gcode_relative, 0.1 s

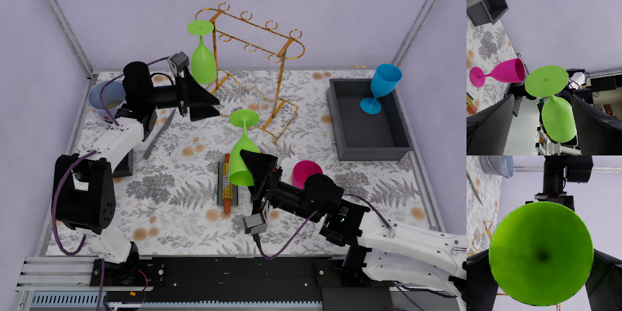R 185 -6 284, 41 91 -2, 0 2 100, 78. L 352 67 293, 14 -99 -2, -26 -6 96, 66. Camera -173 11 945, 50 1 -86, 1 -100 -1

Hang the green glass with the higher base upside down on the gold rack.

T1 G91 G1 X-0.3 Y-0.1 Z0.5 A0.0 B0.0 C0.0 S60.2
T2 G91 G1 X-4.4 Y-1.5 Z-1.6 A-0.1 B1.5 C-1.2 S64.7
